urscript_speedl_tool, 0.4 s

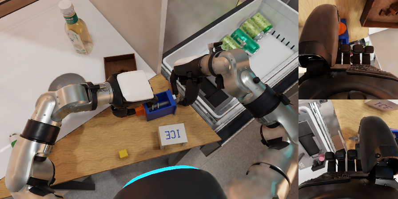R 90 573 268, -54 71 -45, -36 29 89, 30, tips -64 78 185, -69 125 191, -56 85 122, -74 95 117, -93 101 109. L -25 565 227, 27 96 -4, -91 24 -32, 38, tips -25 -67 197, -26 -125 203, -29 -83 134, -49 -88 131, -70 -93 128. Camera 630, 0 91 41, 100 0 0

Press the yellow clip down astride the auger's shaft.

speedl(in_tool([0.058, -0.154, -0.039, 0.34, 0.01, -0.68]), a=5) # right
rq_move(152) # right
set_thumb([0.000, -0.002, 0.001]) # right
set_index([0.000, 0.000, 0.000]) # right
set_middle([0.000, 0.000, 0.000]) # right
set_ring([0.000, 0.000, 0.000]) # right
set_little([0.000, 0.000, 0.000]) # right
speedl(in_tool([0.000, 0.000, 0.000, 0.00, 0.00, 0.00]), a=5) # left
rq_move(201) # left
set_thumb([0.000, 0.000, 0.000]) # left
set_index([0.000, 0.000, 0.000]) # left
set_middle([0.000, 0.000, 0.000]) # left
set_ring([0.000, 0.000, 0.000]) # left
set_little([0.000, 0.000, 0.000]) # left
